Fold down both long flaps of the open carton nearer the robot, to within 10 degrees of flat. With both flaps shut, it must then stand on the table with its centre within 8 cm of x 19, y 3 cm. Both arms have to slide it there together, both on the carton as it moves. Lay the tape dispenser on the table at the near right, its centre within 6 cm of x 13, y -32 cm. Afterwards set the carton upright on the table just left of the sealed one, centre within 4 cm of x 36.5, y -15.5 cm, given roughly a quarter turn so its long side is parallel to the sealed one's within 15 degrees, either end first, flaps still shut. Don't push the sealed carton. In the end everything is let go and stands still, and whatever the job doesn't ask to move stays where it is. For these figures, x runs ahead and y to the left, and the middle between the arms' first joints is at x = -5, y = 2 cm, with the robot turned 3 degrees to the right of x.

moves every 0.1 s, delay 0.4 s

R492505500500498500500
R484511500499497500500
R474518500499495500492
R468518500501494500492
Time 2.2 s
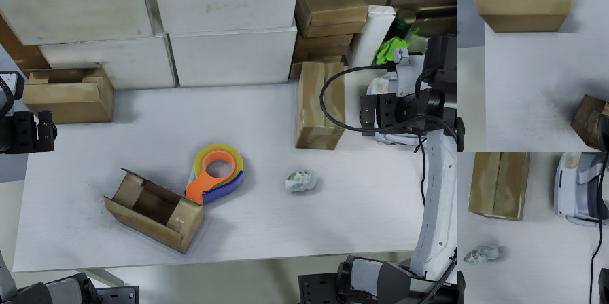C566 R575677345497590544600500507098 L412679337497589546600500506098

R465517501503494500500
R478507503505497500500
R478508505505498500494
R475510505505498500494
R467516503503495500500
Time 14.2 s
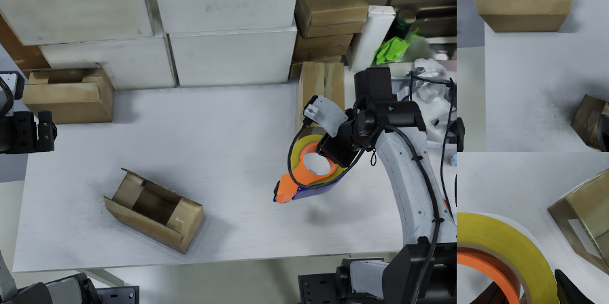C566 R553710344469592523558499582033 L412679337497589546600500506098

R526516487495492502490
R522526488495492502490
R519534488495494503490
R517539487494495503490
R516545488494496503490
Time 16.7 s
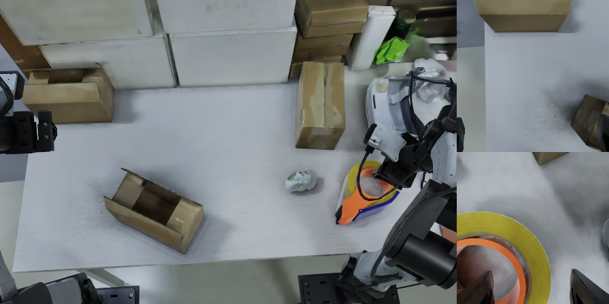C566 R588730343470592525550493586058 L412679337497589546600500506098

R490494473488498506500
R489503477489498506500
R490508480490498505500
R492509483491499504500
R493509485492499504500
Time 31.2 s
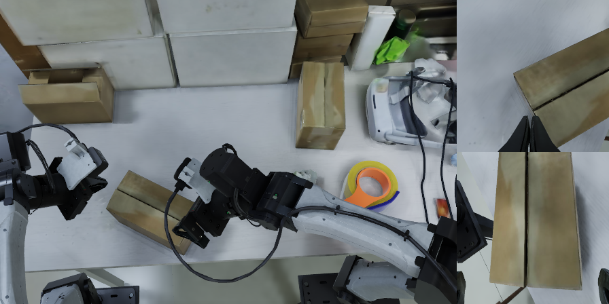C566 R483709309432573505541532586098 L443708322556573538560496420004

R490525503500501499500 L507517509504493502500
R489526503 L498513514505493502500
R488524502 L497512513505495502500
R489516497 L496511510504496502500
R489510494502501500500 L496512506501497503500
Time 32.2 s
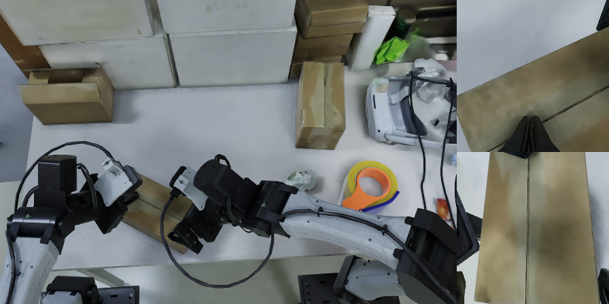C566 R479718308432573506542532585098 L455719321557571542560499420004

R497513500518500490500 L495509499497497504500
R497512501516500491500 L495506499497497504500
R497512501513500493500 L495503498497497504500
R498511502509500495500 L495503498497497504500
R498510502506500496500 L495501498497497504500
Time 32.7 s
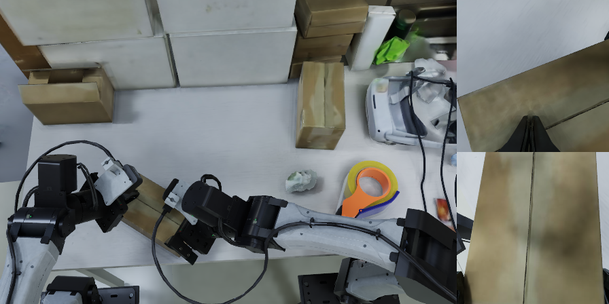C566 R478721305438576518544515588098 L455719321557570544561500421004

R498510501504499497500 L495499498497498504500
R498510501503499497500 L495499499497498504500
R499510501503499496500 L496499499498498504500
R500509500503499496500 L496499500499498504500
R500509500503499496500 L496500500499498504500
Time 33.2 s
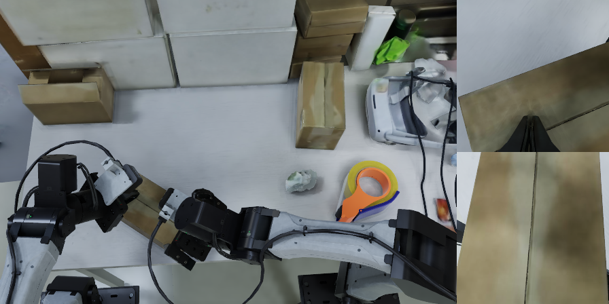C566 R477722305441576526545504589098 L455719321556570543561500421004

R500508500502499496500 L496500500499498504500
R500508500502499496500 L496500500499498503500
R500508500502499496500 L496500500499498503500
R500508500502499496500 L496501500498498503500
R500508500502499496500 L496501500498498503500
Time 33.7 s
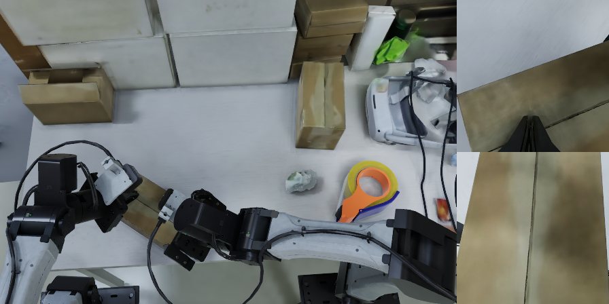C566 R477723305441576527545504589098 L455719321556571542561499421004

R500508500502499496500 L496500500499498503500
R500506500502499497500 L496499500499498503500
R500503501 L497500500499498503500
R500500501 L497500500499498503500
L496500500499498503500
L496500500498498503500
R499501500501501500500 L496501500498498503500
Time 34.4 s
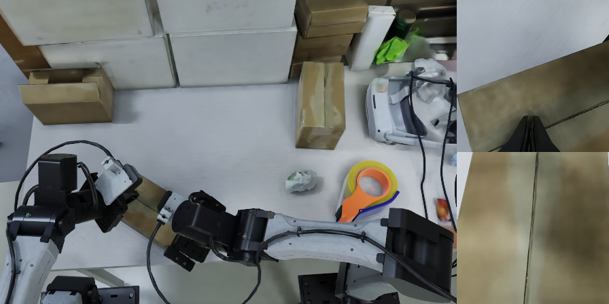C566 R477725305443578527545501589098 L455719321556571542561499421004

R499502500501503500500 L496500500499498503500
R499505500501506500500 L496500500499498503500
R498507500500509500500 L497500500499499503500
R498507500499509501493 L497503500499501503500
R499506500498508501493 L497504500499503503500
R499502500498506501486 L497506500499505503500
R500502500498505501493 L497508499499507503500
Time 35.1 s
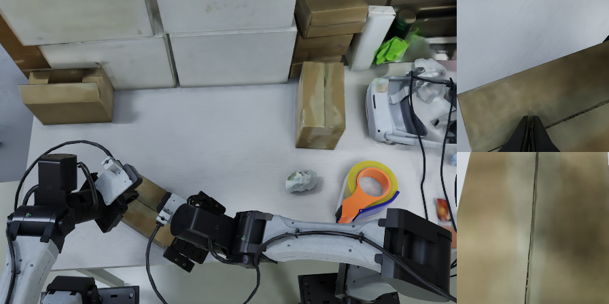C566 R477725305444577530546499589098 L455719321556571542561499421004

R501501501498503501493 L497509499499506504500
R503500502498501501493 L498510498499504504500
R510500508498497500490 L502510500498497505500
R516499513498492500490 L506510502497491504500
R526500521498485500490 L512510506497484504500
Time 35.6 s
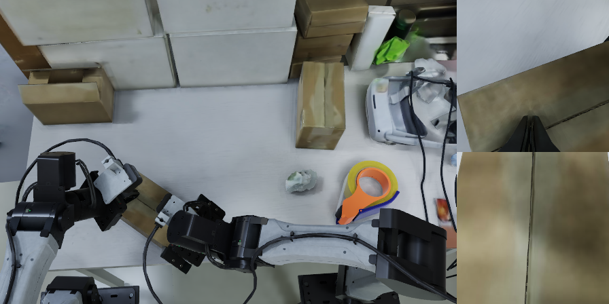C566 R476726305446577534551498586096 L455719322559570540557499418004

R532500526498481500490 L514512507495477504500
R525500518499484500490 L507512506494479503500
R525500518500482500490 L505512509494475503500
R528501519500480500490 L506513510494471503500
R525500516499483500490 L504512509496475504500
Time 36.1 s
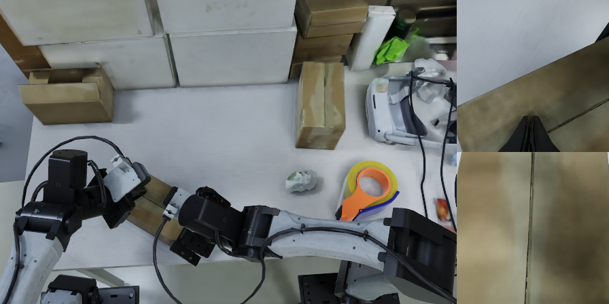C566 R481726309443577527543500590096 L460719323557570543558502419004

R527500516500481500490 L505511511496472503500
R528500517500477499490 L505511514496469503500
R524499513498481500490 L503510513498474504500
R522499513498480500490 L502509513498473504500
R522499513497478500490 L503509511497472504500
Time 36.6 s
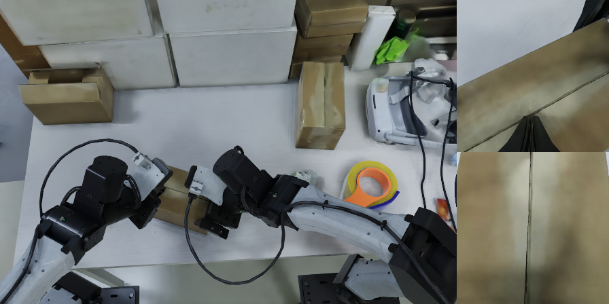C566 R490726319438577516525500597096 L469719324549570551572499431004

R520499510497479500490 L501510509497474505500
R517500506497482500490 L498509508497478505500
R510500496497487500505 L491509503497484505500
R506500491497491500500 L488508500497488505500
R504500488497493500514 L487499498497492506500
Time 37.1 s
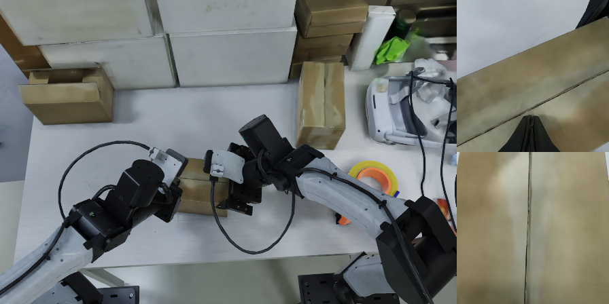C566 R499726329436577503504499600096 L477719329536571561587498451004

R504500488496494500500 L487490498498493506500
R504494489496495500500 L487482499499497507505
R503488490495497501500 L489474501501500506505
R502473492495499501500 L492472503504508505514
R501461493496499502500 L493475503505515505512
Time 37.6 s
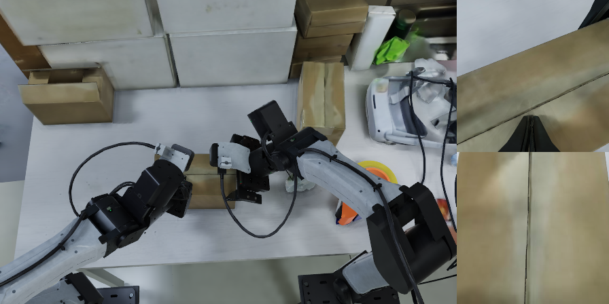C566 R502727332437577498494498600097 L478719330529573562592496461004

R506451494496499502500 L493480501506521506517
R512447492496499502500 L496482500507525506512
R525453490495501501500 L499483500508526506518
R535461488494501501500 L501483500508526505512
R536470485493501501500 L502485500508523504506
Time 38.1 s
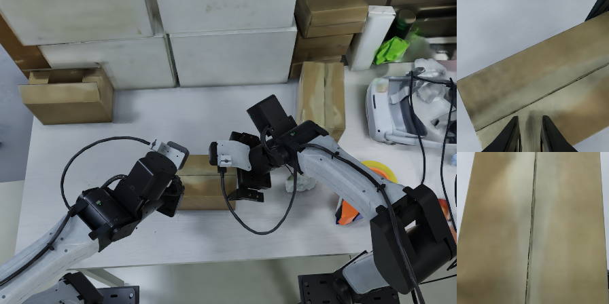C566 R502721332438578496492498600098 L474716328527577558590502455020

R539476485493504501500 L502485500509523503512
R540480485494508501500 L502484500509523503512
R536482486494509501500 L502485501509521502507
R537485487495512501500 L501486501509521503512
R539490487494514500500 L501486501510523502512
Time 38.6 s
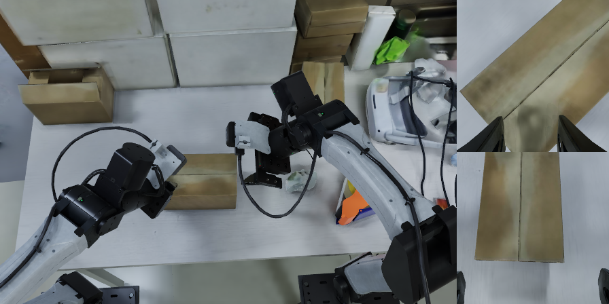C566 R512707335438579500496497600098 L471715327537578550574508433043

R535493488494514500500 L501486501510520502506
R536496487494515499500 L502486501511521501512
R539498488493517498500 L502486500511523501512
R536499489493516498500 L501487501510520501506
R537498489494517498500 L501488500510521501512
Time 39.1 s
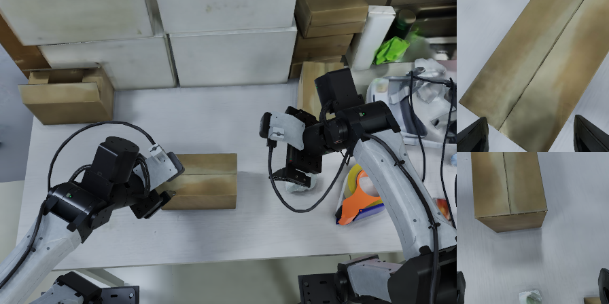C566 R527701336440579511513497599098 L470715327545578543556513418063

R538498489493518499500 L502488500511523501512
R534499489493516499500 L502488501510521500506
R536499489493517499500 L502488501510521500512
R536497489494518499500 L503487501510521499512
R532495489495516500500 L503488502509518499507
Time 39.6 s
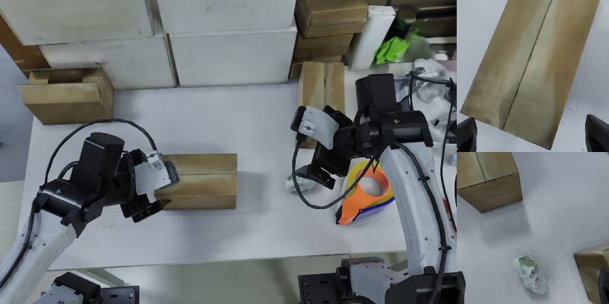C566 R542700337446581522534497594098 L468714325553576537536519409083

R534493490495517499500 L503488502508514499500
R533492491496516500500 L504488501507511499500
R531492493496516500500 L503488502507508499500
R526494493496514500500 L503488504506506499500
R521495493496511501500 L503489505505504499500
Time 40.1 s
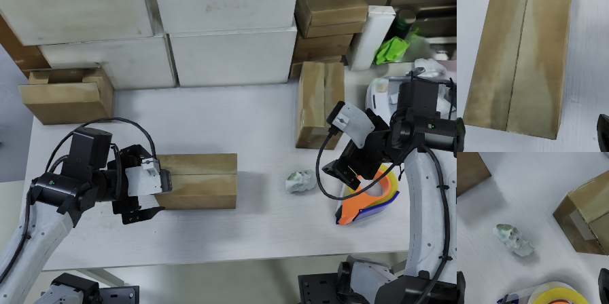C566 R557700337455584531556499583098 L467714325560575529516524404098

R519495493496510501500 L503489505504502499500
R515496494496509502500 L503489505504502499500
R511496494496508502500 L502489505504501499500
R507497493496506503500 L502489505504501499500
R506497493496506503500 L502489505504501499500
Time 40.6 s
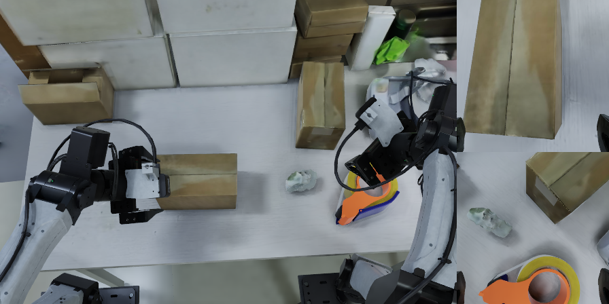C566 R570698337464585538571498571098 L467714324562574526509527404098

R506497494496506503500 L502489505504501499500
R506496494496506503500 L502489505504501499500
R507496494497506503500 L502489505504501499500
R504496494497506503500 L502489505504501499500
R500497493497504503500 L502491505503501499500
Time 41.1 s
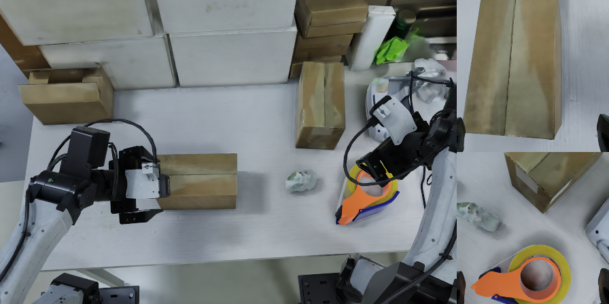C566 R575698338468586539576498565098 L467714324562574526509527404098

R497497493497503504500 L502494503
R497497494497503504500 L501497501
R497497494497503504500
R497497494497503504500
R497497494497503504500
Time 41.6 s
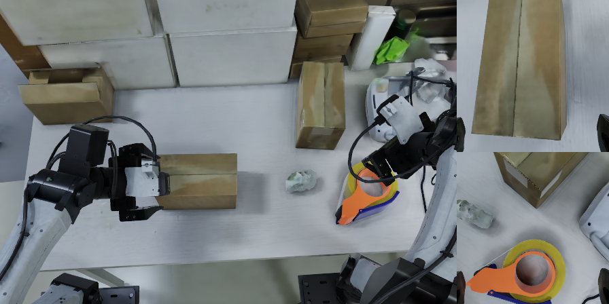C566 R578698338471587540578498562098 L468712325563573528508529405098

R497496494497503504500
R497497495498502503500
R497498496499501503500
R497499497
R497499497
R497499498
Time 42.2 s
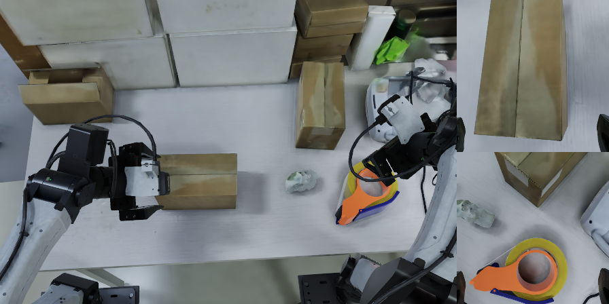C566 R578697337470587539579499561098 L468711325563572528508530405098

R497499498
R497499498
R497499498
R496499498
R497499498
R497499499
R497499499
R496499500
R496499500
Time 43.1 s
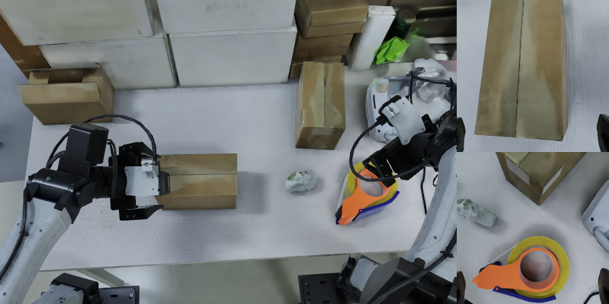C566 R578697337470587539580501560098 L468711325563572528508530405098

R496499500 L499501505500502500500
R496499500 L497501510500503500500
R497499500 L500506513500504500500
R497499500 L504509512501505500500
R497499499 L511514508502505500500
R498499499 L515515507503503499500
R498499499 L517516505503502499500
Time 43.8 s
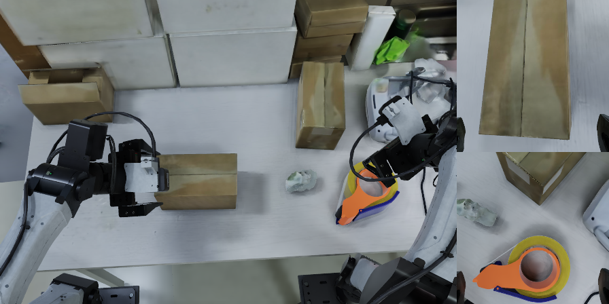C566 R578697336470587539580501560098 L467712327563573527507529405098

R498499499 L515519504
L509516508
L503512512
L500511512495497502500
L499510510491497502500
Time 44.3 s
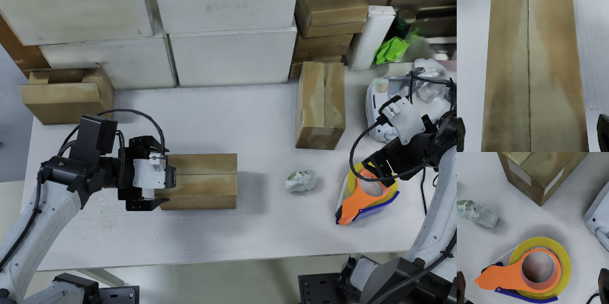C566 R578697336469587539580501560098 L472716330565572524502530405098

L500508509487498502500
L498507505484498501500
L498509501481498500500
L498510497479499499500
L499511495482499499500
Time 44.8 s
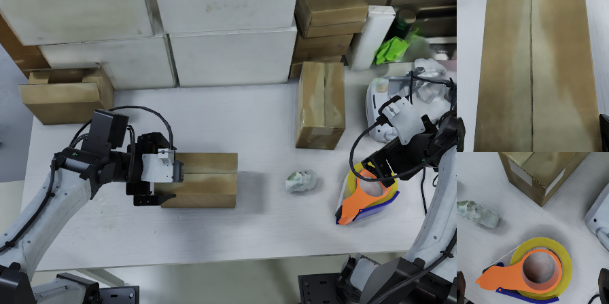C566 R578697336469587539580502560098 L474720334565573520501525403098

L499511494486500499500
L499510492490500499500
L499511493493500500500
L498511493494500501500
L498511494495500501500
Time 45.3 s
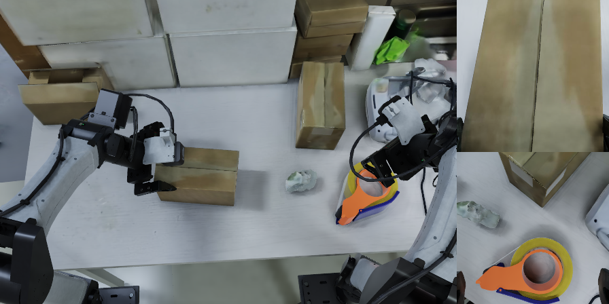C566 R577697336468587539580502560098 L474722338565576507503507400098

L498510494495500502500
L498510494496500502500
L498509494496500502500
L498509494496500502500
L498509494496500502500
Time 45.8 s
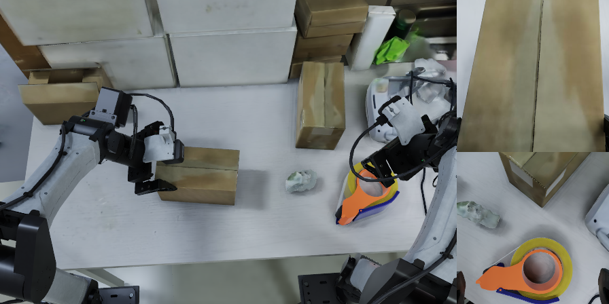C566 R577697336468587539580502560098 L474723338567575504503503400099

L498509494496500502500
L498509494496500502500
L498509494496500502500
L498509494496500502500
L498505495
L499502497
L499501498
L499501498
L499501498
L499501498
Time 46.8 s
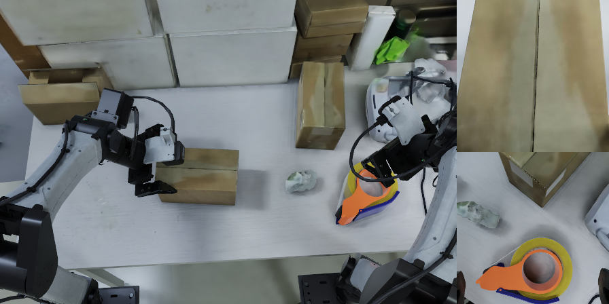C566 R577697336468587539580502560098 L474725337566575501503499400099

L499501498
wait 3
L500498501
L500497501
L500498501
L500500501
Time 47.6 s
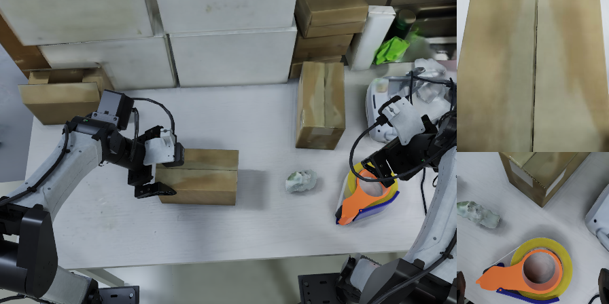C566 R577697336468587539580502560098 L473726336565576501503498400099

L500503501501502500500
L501505501501504499500
L501507501501505499500
L502509502501505499500
L502507502501504499493
L502504502501503499493
L501502502500502499486
L501502502500502499493
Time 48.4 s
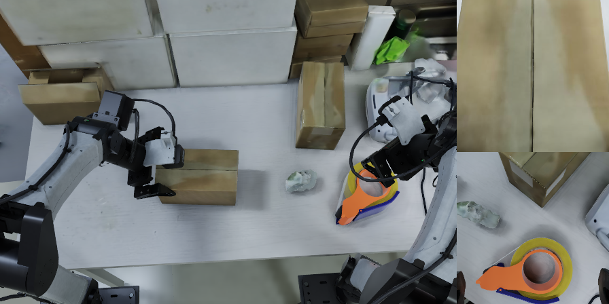C566 R577697336468587539580502560098 L473727336565576499500499400099

L502502502501502499493
L501502502500502499493
L501502502
L502502502
L501502503
